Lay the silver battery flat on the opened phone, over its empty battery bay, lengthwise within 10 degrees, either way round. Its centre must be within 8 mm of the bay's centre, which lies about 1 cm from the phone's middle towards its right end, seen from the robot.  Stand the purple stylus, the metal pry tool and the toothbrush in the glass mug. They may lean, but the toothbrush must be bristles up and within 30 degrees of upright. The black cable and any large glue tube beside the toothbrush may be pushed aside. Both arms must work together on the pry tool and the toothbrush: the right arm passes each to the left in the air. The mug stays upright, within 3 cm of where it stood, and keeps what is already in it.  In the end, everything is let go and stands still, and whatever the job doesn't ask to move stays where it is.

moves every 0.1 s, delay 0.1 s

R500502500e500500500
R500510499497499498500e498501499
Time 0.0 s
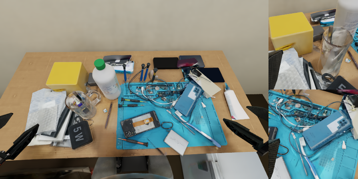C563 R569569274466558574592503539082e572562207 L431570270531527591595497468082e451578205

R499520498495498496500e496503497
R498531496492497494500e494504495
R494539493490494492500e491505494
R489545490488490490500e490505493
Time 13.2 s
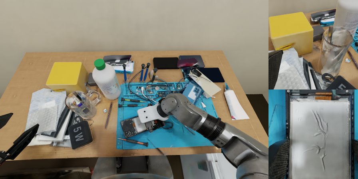C563 R515620276453587484469501595061e566568252 L431570270531527591595496468082e451578205

R499501498
R499500498
R499500498
hold
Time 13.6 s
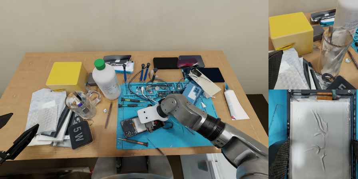C563 R515620275453587484469501595061e566568252 L431570270531527591595496468082e451578205

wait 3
R499500500
R498500501
R498501501
R498501501
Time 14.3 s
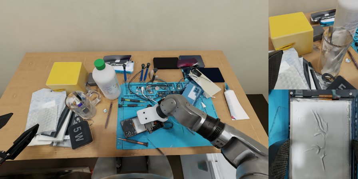C563 R514620275453587483468501595061e566569252 L431570270531527591595496468082e451578205

R500500502500500500514
R500500502500500499507
R500500502500500500506
hold
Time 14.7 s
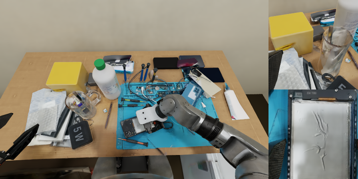C563 R513620275453587483468501595069e565569252 L431570270531527591595496468082e451578205

hold
hold
hold
R504487501500502499494
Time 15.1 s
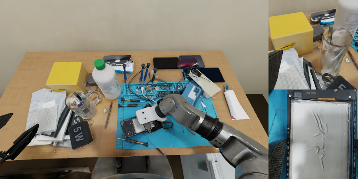C563 R513620275453587483468501595068e566568252 L431570270531527591595496468082e451578205

R507473500500503499494
R516463498500508501476
R523462496500512502479
R529464495500514502468
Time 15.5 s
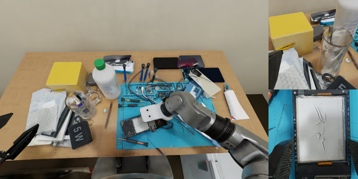C563 R518613275454588486474502597049e570565250 L431570270531527591595496468082e451578205

R528463496501514502478
R517474499502509502488
R505484501502504502500
R498494501
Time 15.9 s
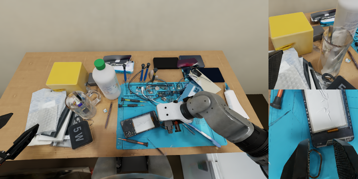C563 R527603274452587493489501599022e577559243 L431570270531527591595496468082e451578205

R500498500
hold
hold
hold
